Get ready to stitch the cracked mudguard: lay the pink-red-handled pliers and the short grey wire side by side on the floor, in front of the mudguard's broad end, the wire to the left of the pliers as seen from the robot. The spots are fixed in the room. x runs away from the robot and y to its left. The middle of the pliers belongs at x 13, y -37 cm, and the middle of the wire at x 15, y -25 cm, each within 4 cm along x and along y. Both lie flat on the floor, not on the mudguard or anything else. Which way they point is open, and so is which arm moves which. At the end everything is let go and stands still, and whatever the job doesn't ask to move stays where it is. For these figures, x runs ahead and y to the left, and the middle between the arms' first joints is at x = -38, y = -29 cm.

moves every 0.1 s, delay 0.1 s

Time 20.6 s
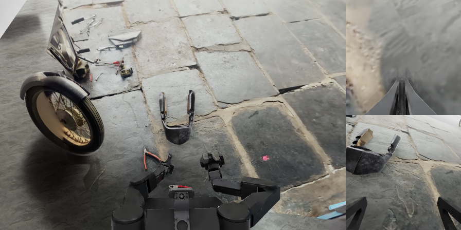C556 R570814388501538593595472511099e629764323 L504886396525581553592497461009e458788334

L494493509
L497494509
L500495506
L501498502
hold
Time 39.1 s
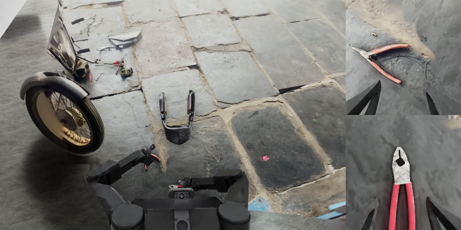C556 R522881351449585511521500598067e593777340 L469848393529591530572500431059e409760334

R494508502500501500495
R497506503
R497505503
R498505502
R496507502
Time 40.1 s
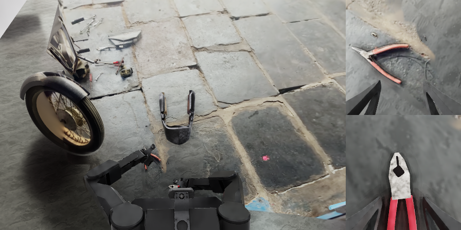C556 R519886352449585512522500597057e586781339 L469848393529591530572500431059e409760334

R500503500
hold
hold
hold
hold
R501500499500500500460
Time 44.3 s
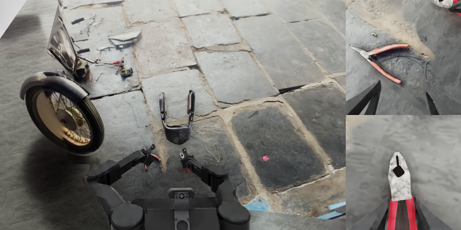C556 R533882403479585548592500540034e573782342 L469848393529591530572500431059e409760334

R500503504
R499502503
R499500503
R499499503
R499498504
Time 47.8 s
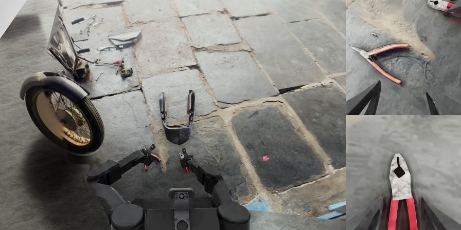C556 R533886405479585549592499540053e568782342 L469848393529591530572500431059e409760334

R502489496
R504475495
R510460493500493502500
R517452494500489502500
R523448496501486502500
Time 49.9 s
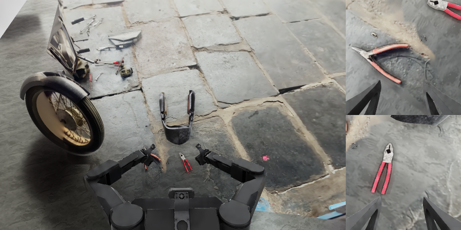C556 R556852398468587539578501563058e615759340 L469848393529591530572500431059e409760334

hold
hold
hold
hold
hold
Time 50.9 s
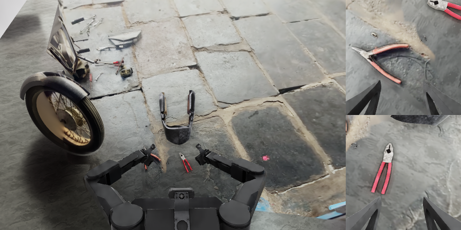C556 R556851398468587539578501563058e615759340 L469848393529591530572500431059e409760334

hold
hold
hold
hold
hold
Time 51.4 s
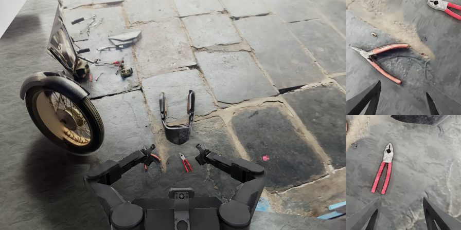C556 R556851398468587539578501563058e615759340 L469848393529591530572500431059e409760334

done
